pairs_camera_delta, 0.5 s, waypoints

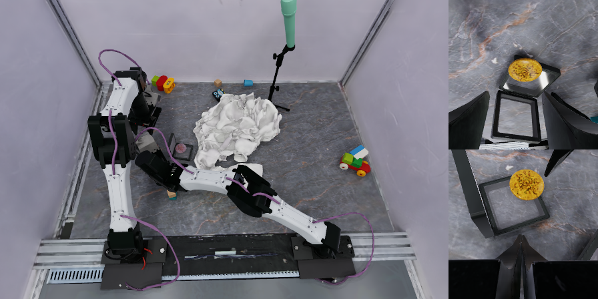R -274 26 992, -46 -49 74, 85 -49 21, 0. L -315 -66 1004, -2 51 86, 97 22 -10, 58. Camera 902, 2 -51 -86

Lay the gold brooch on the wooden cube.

R: position x=-6 y=-17 z=-21 rotation rx=+1.8 ry=-3.0 rz=+1.9 | L: position x=+1 y=-3 z=-4 rotation rx=+0.8 ry=+0.1 rz=+0.2 grip=-1
